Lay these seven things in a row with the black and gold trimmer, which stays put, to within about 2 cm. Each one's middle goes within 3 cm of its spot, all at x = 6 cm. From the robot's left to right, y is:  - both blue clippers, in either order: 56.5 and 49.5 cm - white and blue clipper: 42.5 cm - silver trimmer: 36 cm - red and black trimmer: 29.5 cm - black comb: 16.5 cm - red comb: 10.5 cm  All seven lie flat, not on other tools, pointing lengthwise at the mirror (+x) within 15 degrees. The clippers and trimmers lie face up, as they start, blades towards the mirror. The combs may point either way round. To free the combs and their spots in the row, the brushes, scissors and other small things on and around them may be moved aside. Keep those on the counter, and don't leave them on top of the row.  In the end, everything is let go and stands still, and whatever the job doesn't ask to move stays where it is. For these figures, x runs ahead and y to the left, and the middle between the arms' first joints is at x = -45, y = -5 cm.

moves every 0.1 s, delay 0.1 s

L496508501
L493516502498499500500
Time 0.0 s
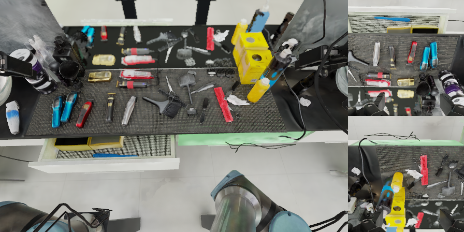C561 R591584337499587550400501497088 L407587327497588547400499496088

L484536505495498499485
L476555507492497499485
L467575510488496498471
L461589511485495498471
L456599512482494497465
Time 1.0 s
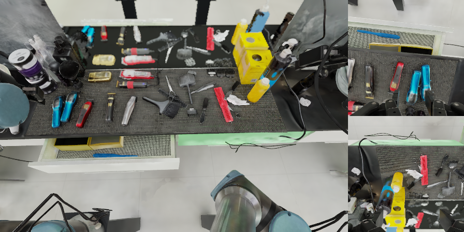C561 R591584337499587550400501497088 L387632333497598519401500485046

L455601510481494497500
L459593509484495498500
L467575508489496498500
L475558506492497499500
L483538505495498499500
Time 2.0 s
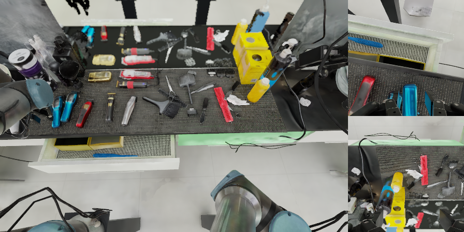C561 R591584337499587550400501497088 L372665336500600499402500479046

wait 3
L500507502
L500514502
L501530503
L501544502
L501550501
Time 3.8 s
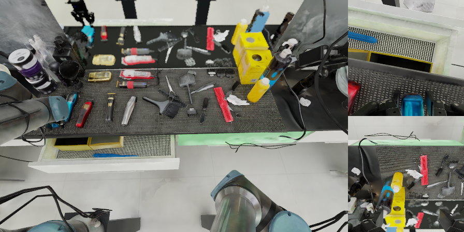C561 R591584337499587550400501497088 L372685338500600500402500478046

L501502499
L501501499500499500461
L501501499500499500466
L500501499500500500466
L500501498500500500466
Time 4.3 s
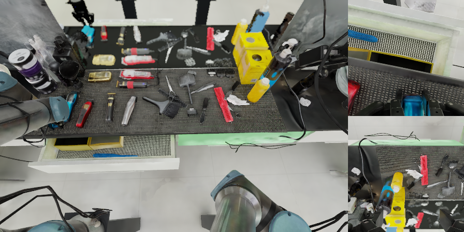C561 R591584337499587550400501497088 L372686338500600500403500477034

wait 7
L498497498499501500490
L497494498499502500490
L487493496499508500490
L478492495499514500490
L473494496500517500490
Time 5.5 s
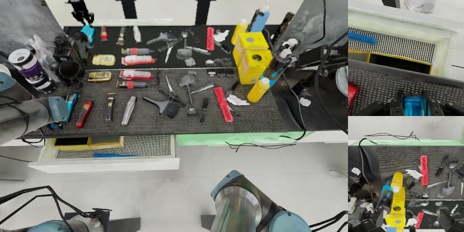C561 R591584337499587550400501497088 L371685337500600500402500479034

L472496495500518500490
L477501496500514500490
L483505497500510500490
L489505498500506500490
L493503500
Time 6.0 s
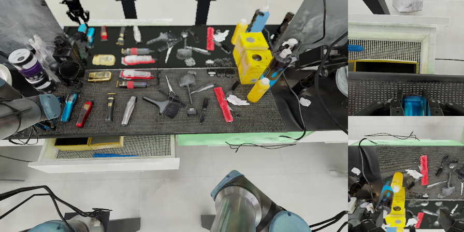C561 R591584337499587550400501497088 L364685335500600499400500495034

L496501500
L498500501
hold
hold
hold
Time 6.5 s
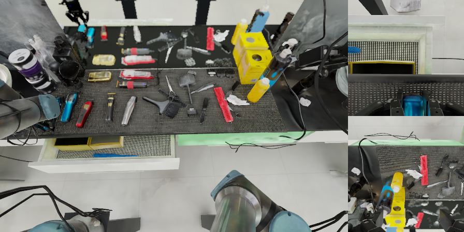C561 R591584337499587550400501497088 L363686335500600499400500496034

L499499501501500500514
L500499500501500500510
L500492500500500500510
L500484500500500500510
L501465499500500500511
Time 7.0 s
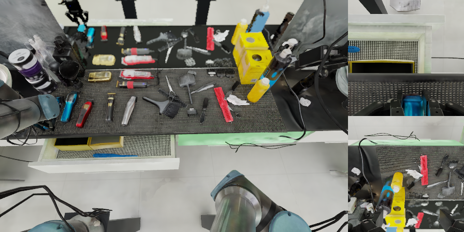C561 R591584337499587550400501497088 L363685336500600500400500496045

L500448500
L510439515500501500512
L519436531500502500512
L531450553500503500517
L541466569500503500516
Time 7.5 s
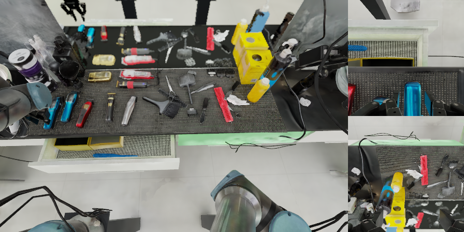C561 R591584337499587550400501497088 L365669340500600500400500497050

L543480573500503500511
L543491571499503500505
L535497558
L528499546
L519500530
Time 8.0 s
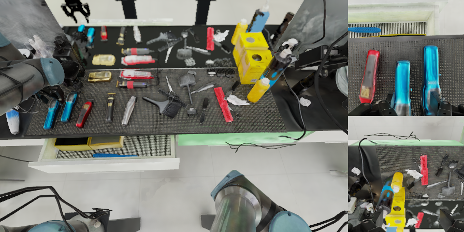C561 R591584337499587550400501497088 L376664361500600500400500500061

L512501518
L507501509
L504501504
L502501501
hold
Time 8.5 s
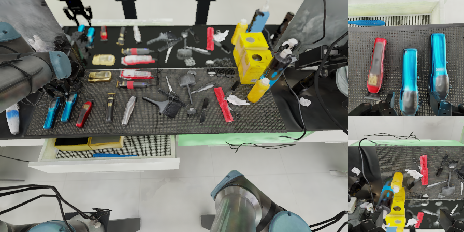C561 R591584337499587550400501497088 L379664365500600500400500501061

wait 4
L500507500
L500514500500501500500
L500531501500502500500
L501546501500504500500
L501552500500503500500
L501553500
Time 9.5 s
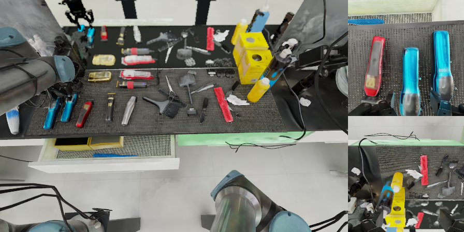C561 R591584337499587550400501497088 L379670366500600500400500502061

L500546499
L500538499
L500529499
L500522499
L500515499
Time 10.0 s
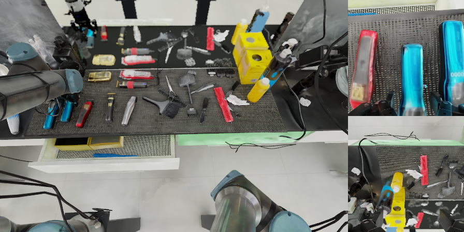C561 R591584337499587550400501497088 L380684366500600499400500503061

L500510499
L500506500500500500460
L500504500500499500460
L500502500500499500460
hold
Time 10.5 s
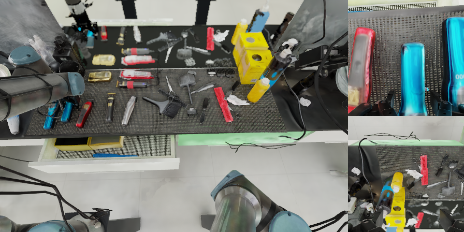C561 R591584337499587550400501497088 L380686366500600499400500503054

L500501499501500500460
L500501499501500500460
L500501499500500500460
L500501499500500500460
hold
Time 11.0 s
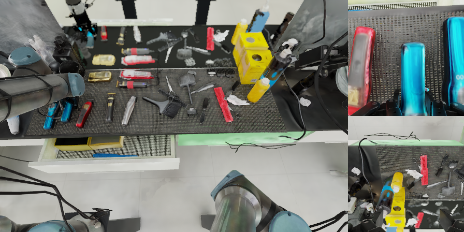C561 R591584337499587550400501497088 L380686366500600500400500503044

hold
L500496498
L500492496
L500481492
L500470489
L497450483
L494435477
L468439476500498500490
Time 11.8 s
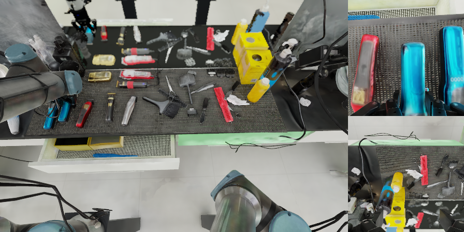C561 R591584337499587550400501497088 L379679362500600500400500502044

L443447477500497500490
L419463482501495500490
L402478485501495500490
L406504488501495500490
L414528490500496500490
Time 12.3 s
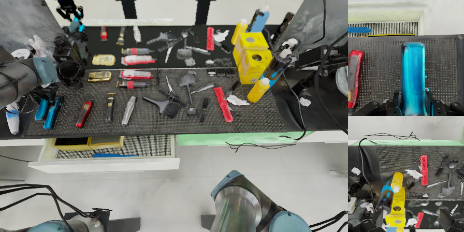C561 R591584337499587550400501497088 L360667357500600500400500498044

L439544493500497500490
L460552496
L478548498
L489542499
L495532499
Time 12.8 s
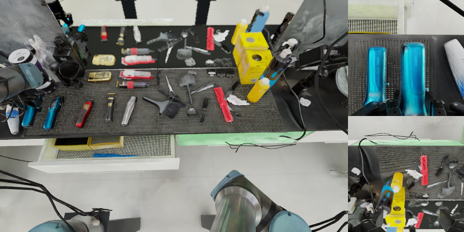C561 R591584337499587550400501497088 L345680355500600500400500496044

L497524499
L498515500
L499509500
L499505500
L499502500
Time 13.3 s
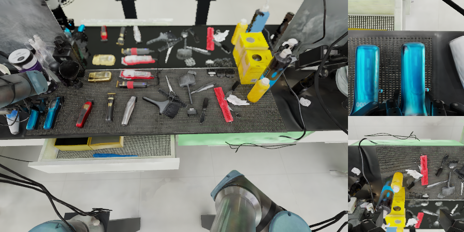C561 R591584337499587550400501497088 L344686355500600500400500496044

hold
hold
hold
hold
L500499500500500500514
L500499500500500500510
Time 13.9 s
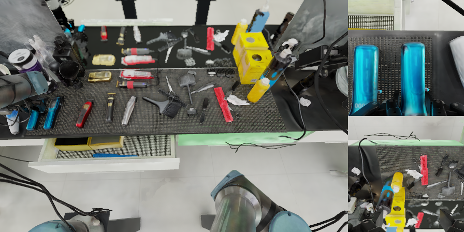C561 R591584337499587550400501497088 L344686355500600500400500496044

L500490500500500500510
L500482500500500500510
L500459500502498500512
L499439500503497501500
L478435490515484504508
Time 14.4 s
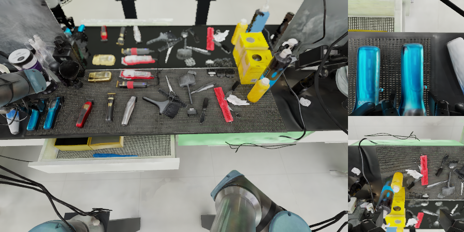C561 R591584337499587550400501497088 L344681354500600500400500495054

L457437479526472507508
L442454471533465508507
L433470465536462509506
L441482468530469507500
L451490472523477506500
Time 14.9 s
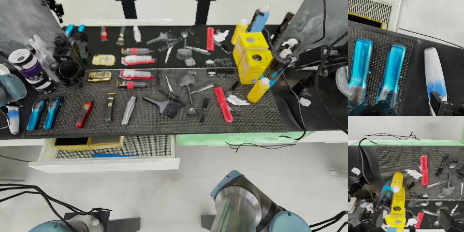C561 R591584337499587550400501497088 L330666348488596526406498466062

L467494480515485504500
L480497488508492502500
L490498493504496501500
L495499497
L498499498
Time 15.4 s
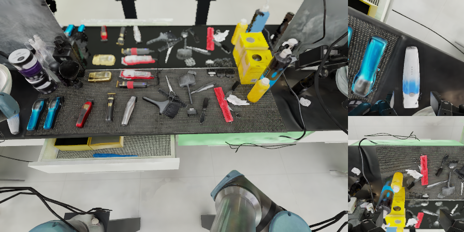C561 R591584337499587550400501497088 L322665343481592536411500454062

L500500499
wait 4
L499506503
L497513506
L493530513
L490545519
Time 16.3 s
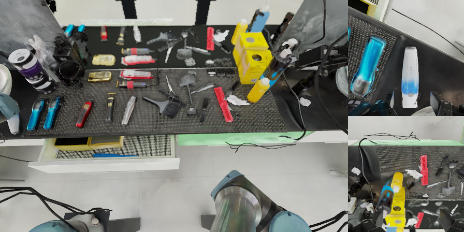C561 R591584337499587550400501497088 L321666343481591536411500454062

L489551522
L489553523
L490546519
L492538516
L494529512
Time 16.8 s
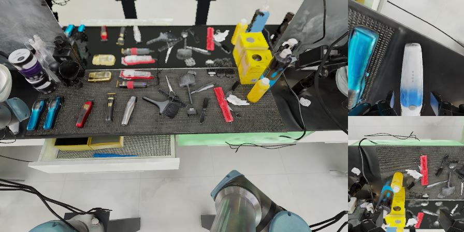C561 R591584337499587550400501497088 L318681349481592536411500454062

L495522509
L496515507
L497510504
L498506503500500500460
L499504502500500500460
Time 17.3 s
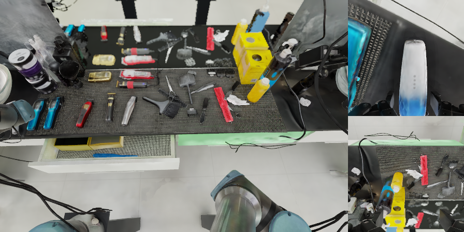C561 R591584337499587550400501497088 L317686351481592536411500454062

L499503501500500500460
L499502501
L499501501500500500460
L500501501500500500460
L500500500500500500460
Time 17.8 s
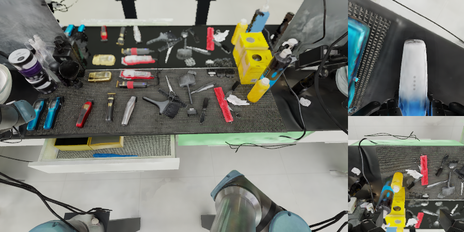C561 R591584337499587550400501497088 L317686352481591536411500454042

L500500500500500500460
L502497497
L504493495
L509485489
L513477483
L521462472
L528450463500501500490
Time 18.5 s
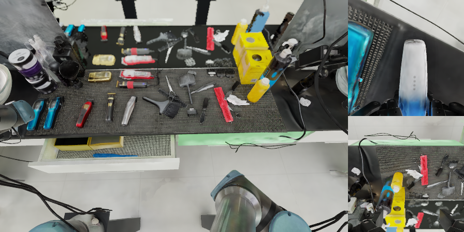C561 R591584337499587550400501497088 L319683349482591536411500454042

L545443463500506500490
L559441467500511500490
L577454486500516500490
L589468504500520500490
L598482520500523500490
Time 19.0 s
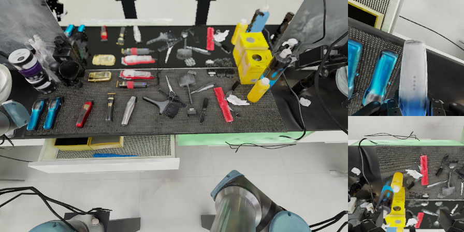C561 R591584337499587550400501497088 L335667341485591538407500463042

L602491530500524500490
L605496536500524500490
L606500539500524500490
L594517535500520500490
L582534531500516500490
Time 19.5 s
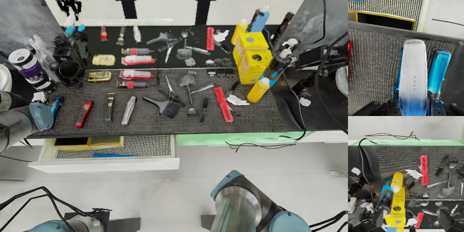C561 R591584337499587550400501497088 L362665351494591540401500484042

L557545521500511500490
L537553512500507500490
L520548506500504500490
L510542502
L505532500
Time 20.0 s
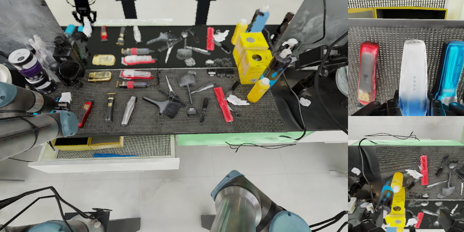C561 R591584337499587550400501497088 L379679358499591541400500496042

L502524499
L501516499
L500509499
L500505499
L500502499
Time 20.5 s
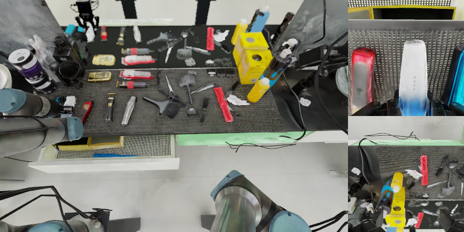C561 R591584337499587550400501497088 L380684358499591541400500496042

hold
hold
hold
L500500499500500500514
L500499499500500500510
L500492496500500500510
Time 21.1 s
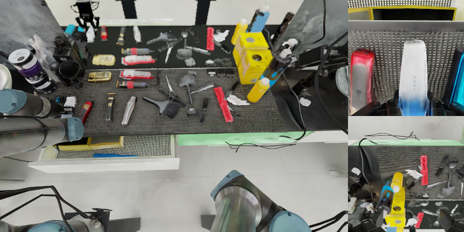C561 R591584337499587550400501497088 L380685357499591540400500496042

L500485494500500500510
L501467486499500500510
L501452478
L518444479486506501500
L534440482473512502500
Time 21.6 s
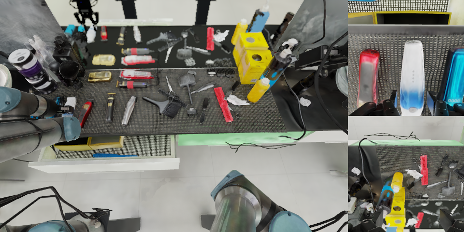C561 R591584337499587550400501497088 L380677354499592539400500496052

L549452494466515503500
L559465503463517503500
L554477506469514502500
L547486508476511502500
L532493506485507501500
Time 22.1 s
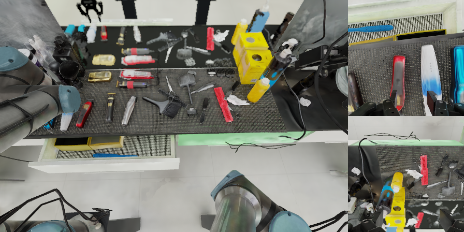C561 R591584337499587550400501497088 L395666354500600508401500511052

L520496504491504501500
L511498503495502500500
L505499502
L502500501
hold
